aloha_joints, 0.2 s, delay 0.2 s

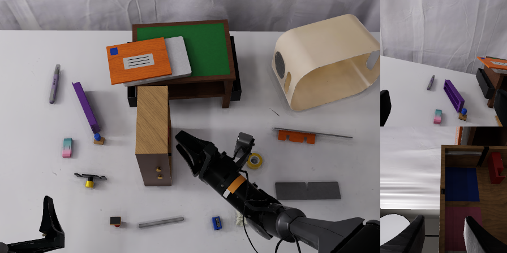R joints 32 106 -40 -8 -61 95, 344 26 195, 68 73 0, 0 0 -100, 38. L joints 5 4 0 -21 1 8, 192 318 230, 99 13 -2, 13 -98 17, 100. Camera -9 8 972, 45 1 -89, 2 -100 0
[0.091, 0.078, 0.003, -0.360, 0.021, 0.146, 1.00, 0.567, 1.854, -0.690, -0.146, -1.072, 1.662, 0.38]

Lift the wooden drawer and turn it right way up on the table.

[0.091, 0.078, 0.003, -0.360, 0.021, 0.146, 1.00, 0.573, 1.924, -0.827, -0.154, -1.010, 1.680, 0.37]
